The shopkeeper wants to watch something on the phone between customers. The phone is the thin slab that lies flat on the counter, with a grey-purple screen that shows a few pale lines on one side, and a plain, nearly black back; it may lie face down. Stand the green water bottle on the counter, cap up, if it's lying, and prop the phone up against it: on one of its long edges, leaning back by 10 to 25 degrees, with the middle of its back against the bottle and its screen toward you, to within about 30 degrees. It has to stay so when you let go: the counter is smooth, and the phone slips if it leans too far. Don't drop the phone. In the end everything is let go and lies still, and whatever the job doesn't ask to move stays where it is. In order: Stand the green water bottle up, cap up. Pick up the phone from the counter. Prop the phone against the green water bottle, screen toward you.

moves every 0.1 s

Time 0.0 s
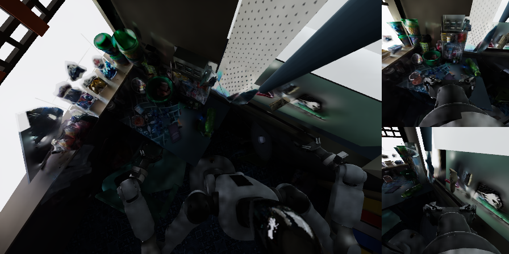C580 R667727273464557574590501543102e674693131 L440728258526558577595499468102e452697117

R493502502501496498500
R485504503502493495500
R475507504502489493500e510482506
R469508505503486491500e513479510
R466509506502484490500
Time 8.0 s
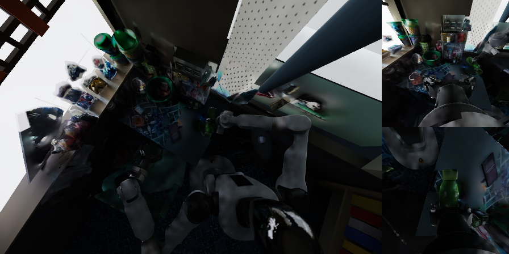C580 R534784305474595514407471523066e632674277 L440728258526558577595499468102e452697117

R489470498489506509490
R487476497488508510490
R487480496487508510490e509500498
R486481494486507510490e506500498
R486480497487508510490
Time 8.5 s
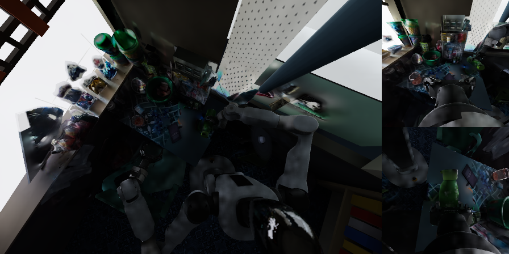C580 R527772301458591496417464542066e637673276 L440728258526558577595499468102e452697117

R486480497486508510490
R486482494485508510490
R486482495486508510490e505502498
R487482495486508510490e505499499
R488484496487507510490
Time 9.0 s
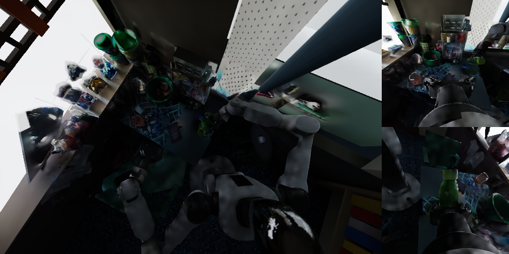C580 R520763297441578480431464562066e640676275 L440728258526558577595499468102e452697117

R488488496486508510490
R487492495486508510490
R487496494486507511490e501507499
R487499494485508511490e499505500
R490505495486508508490
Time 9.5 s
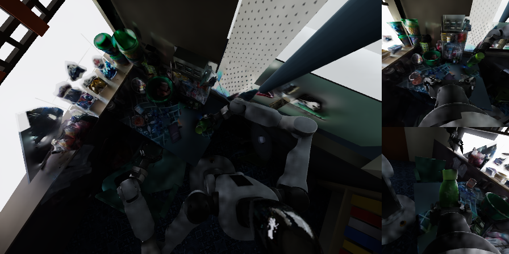C580 R514759294425559471447471580066e642682274 L440728258526558577595499468102e452697117

R488503494486507509490
R488501493485507511490
R487500495486508511490e497509500
R487501494486508510490e494505501
R489504492486506509490
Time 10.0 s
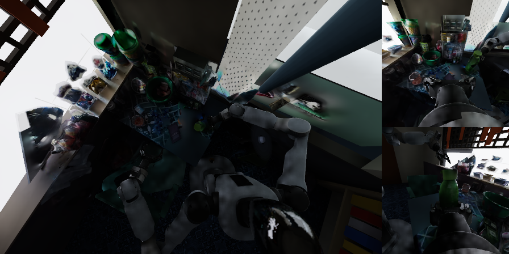C580 R508759291412536470463485592066e642689274 L440728258526558577595499468102e452697117

R489504493487506509490
R489505493489505507490e492510501
R490501495491504506490e489500504
R492504495494503504490
R494504496495503504490
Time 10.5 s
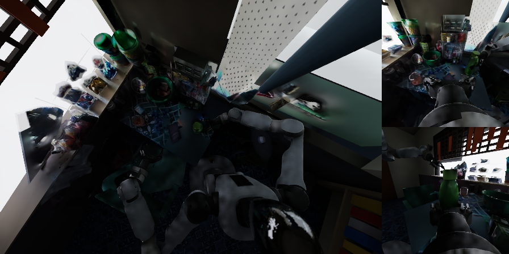C580 R504761288406522473471497596066e639694273 L440728258526558577595499468102e452697117

R494503496495502504490e490499503
R494501497497501503490e487492506
R496502498499500501490
R498500499
R498500499
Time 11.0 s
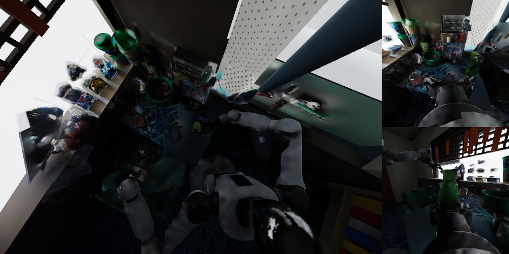C580 R503762288405517474473500596066e636694274 L440728258526558577595499468102e452697117

R498499498
R498499498
R498499498
R498499498
R499499499
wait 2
R500502500
R500504500
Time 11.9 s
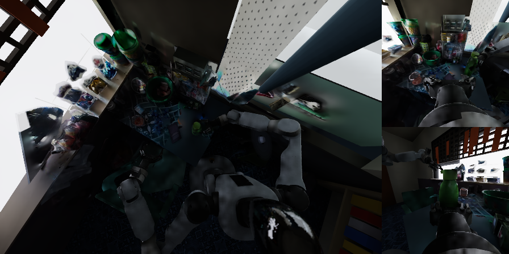C580 R502762287405517473473501596066e636694274 L440728258526558577595499468102e452697117

R500505500
R500503500e493491504
R500504500e492490504
R500506501
R501506502
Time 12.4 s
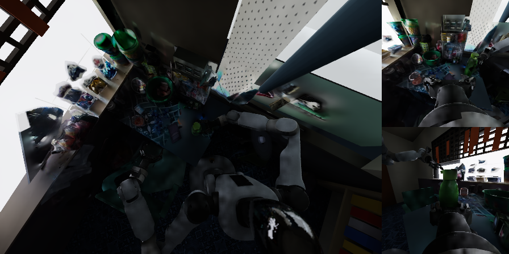C580 R502764287405517473473501596066e633693275 L440728258526558577595499468102e452697117

R501504502
R501504501
R500504500
R500506500
R500507500e495498502
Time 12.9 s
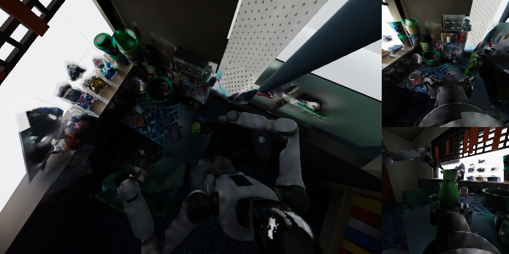C580 R502766287405516474473501596066e633694275 L440728258526558577595499468102e452697117

R501505500e496496502
R501504500
R501504502
R500503501
R501504500
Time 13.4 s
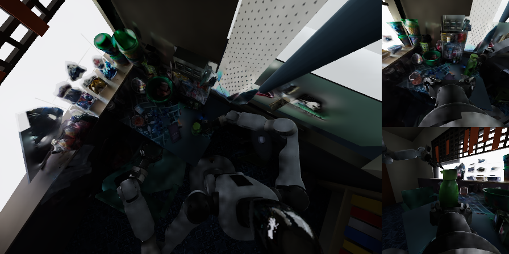C580 R502767287405516473473500596066e631694276 L440728258526558577595499468102e452697117

R501506500
R501506500
R500500500500500500490
R500500500
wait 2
R500501500500500500537
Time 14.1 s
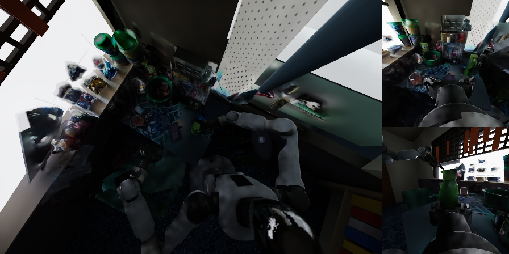C580 R502767287405516473473500596067e631695276 L440728258526558577595499468102e452697117

R500501500500500500537
R501501500500500500532
R501502500500500499513
R501502500
hold
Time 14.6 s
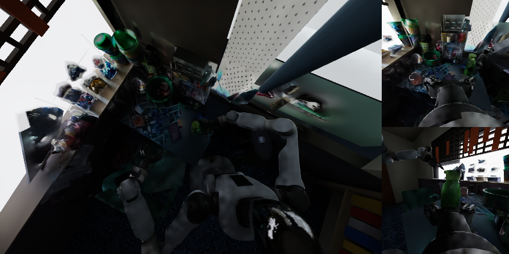C580 R501767287405516473473500596101e631694276 L440728258526558577595499468102e452697117

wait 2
R506500502
R512498504
R516498505
R515497504
R514497504
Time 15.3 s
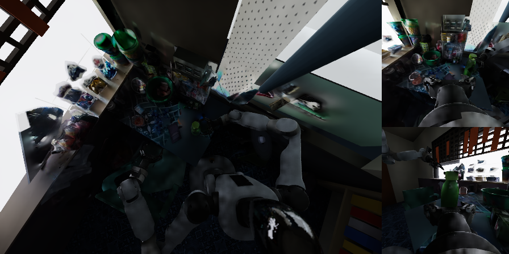C580 R507766289405516473473500596101e635693275 L440728258526558577595499468102e452697117

R514497504
R525487507
R535478510
R531467512
R522462508
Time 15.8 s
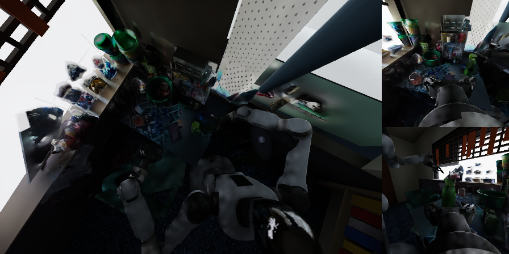C580 R520757292405517473473500596101e645686273 L440728258526558577595499468102e452697117

R510474502
R503490501
R500499498
hold
hold
R501500496495502500500 L501503502500504502500
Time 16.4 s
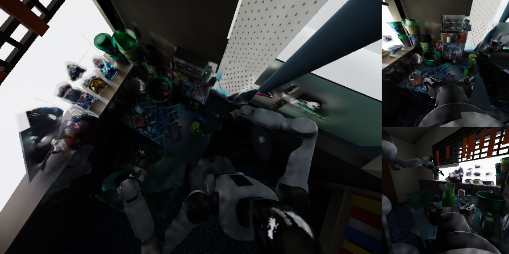C580 R522752293405516474474501596101e649683272 L440728258527558577595500467102e451696117

R502499493491504500500 L503506503500508504500
R504500487487505500492 L503510504500512506500e483474508
R506499485484506500492 L503512505500514508500e479471511
R507500483482507499489 L503514505499515509500
R507500482482508499493e513494494 L504513506499516509500
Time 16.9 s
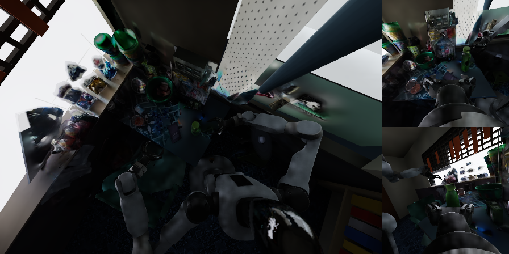C580 R524751287402510481485527595091e655684268 L443733261537562570583512445102e443687123

R506500481482508499490e510492495 L504514506499516508500
R506501480482507498493 L504514506500516508500
R506500482482507499490 L503514506500516508500
R506499482482507500493 L503514506499516509500
R499503481482507499490e501496500 L503514507499515509500
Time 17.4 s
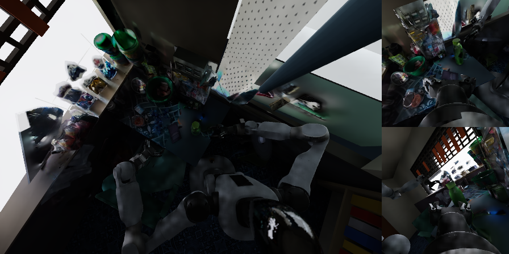C580 R527751279401507493498557582077e661683265 L445740264545569557560524424102e433684134

R492506480482507499493e493496505 L504513507500516508500
R481510477482506499489 L504513506500516508500
R476513477482506499492 L503514506500516509500
R472513476482506499490e477513511 L504514506500516509500
R470512478482507499493e473512513 L505514506499516509500
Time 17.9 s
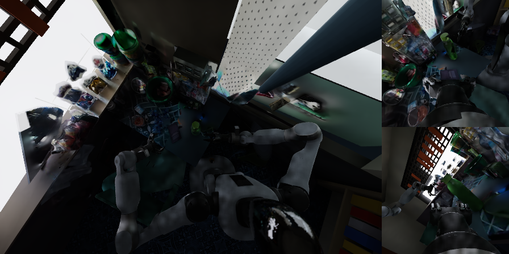C580 R516756271400508505510580559063e654686268 L448746268548576543530532410102e425681147

R471514475482506499490 L504513505499516509500
R472515475481506499493 L504513506500516508500
R474511480484506500492e473515509 L504514506500516508500
R477508482487505500494e470509510 L504514506499516509500
R482508483490502500494 L504513506499516509500
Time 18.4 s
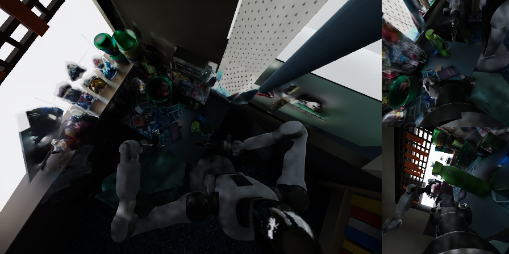C580 R504762262402512513516593532051e642694273 L450753271546584529496534406102e420679160

R486507487491502500500 L504513506500516509500
R489505492493503499500e485506503 L504514506500516509500
R490503493495502500500e485502504 L505513505499516509500
R493502492 L505513506499517509500
R496503496498501500500 L504514506500517508500
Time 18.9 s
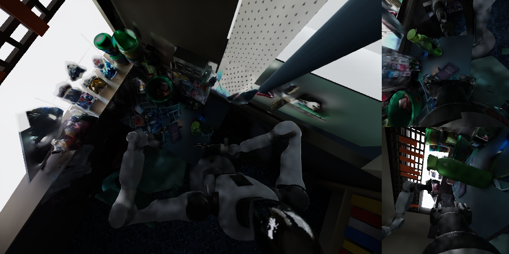C580 R500764258402513515517596522049e637697273 L453759274538591516462531413102e417678174

R498503499 L504514506500516508500
R498501499 L504514506500515509500
L506513507500516509500
L507513505499517508500
L506513506499517508500
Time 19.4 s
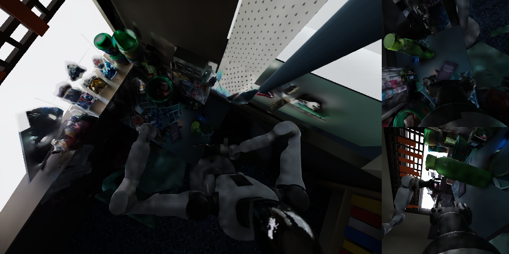C580 R499765258402514516517596521049e637698273 L455766278526596507434523429102e417676186

L504513506500516509500
L504513506500516509500
L507514505500517509500
L508520506500516508500
L508527506499516508500e505492530
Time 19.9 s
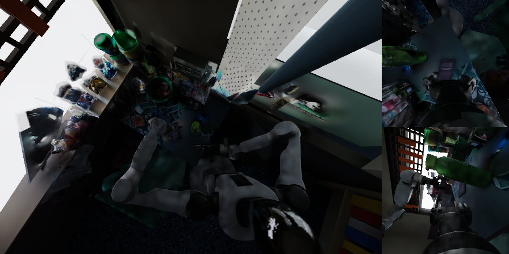C580 R499765258402514516517596521049e637698273 L457774282511599502413510452102e418676199

L507532506499513507500e506492531
L505532507500510506500
L503529506499508504500
L504526503499507503500
L501520504500504503500
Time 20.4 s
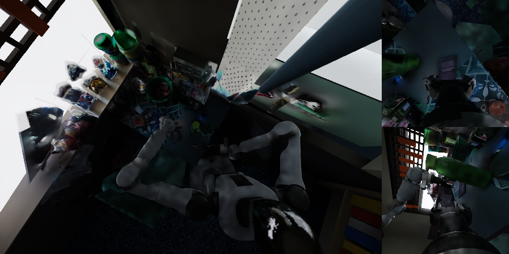C580 R499765258402514516517596521049e637698273 L459788286502600501406502467102e421675211

L501517501499503502500e506493517
L501512502e505489515
L498507503500502502500
L498503502
hold
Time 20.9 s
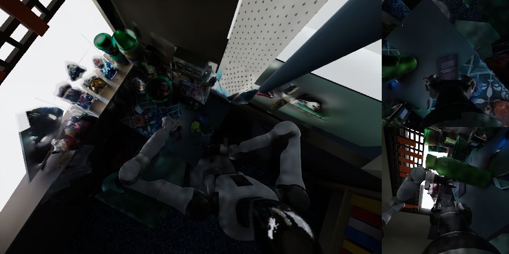C580 R499765258402514516517596521049e637698273 L460793286500600500404500471102e423673216

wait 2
L500502500
L500504500
L500506499500499500500
L500504499
L500504499e502493505
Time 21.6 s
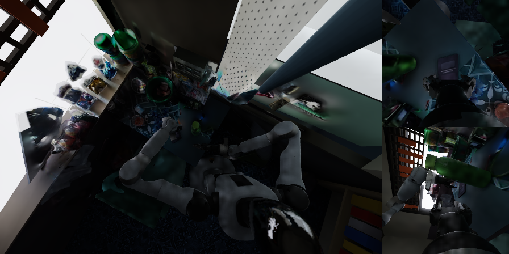C580 R499765258402514516517596521049e637698273 L460794286500600500405500470102e423673217

L500505500e503492506
L498504501
L499502501
L500503501
L500505500
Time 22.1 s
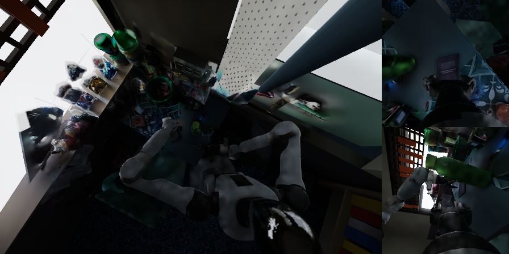C580 R499765258402514516517596521049e637698273 L460796286500600500405500470102e424671219

L499504500
L499504500e503494505
L500505500e503494506
L499503500
L500502501
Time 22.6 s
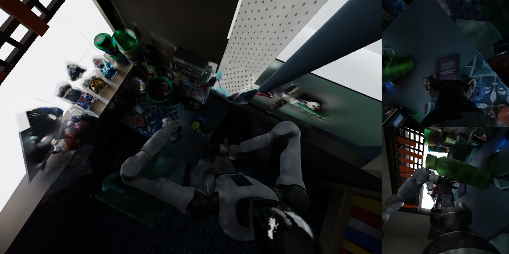C580 R499765258402514516517596521049e637698273 L460799286500600500405500470102e425670220

L500504502
L500505501
L499505500
L500505500
L500500500
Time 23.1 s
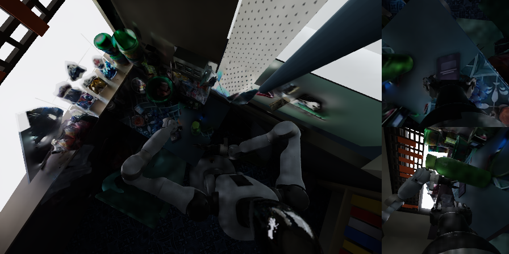C580 R499765258402514516517596521049e637698273 L460800287500600501405500470102e425671221

L500500500
hold
hold
L500498499500500500489
L500496499500500500489
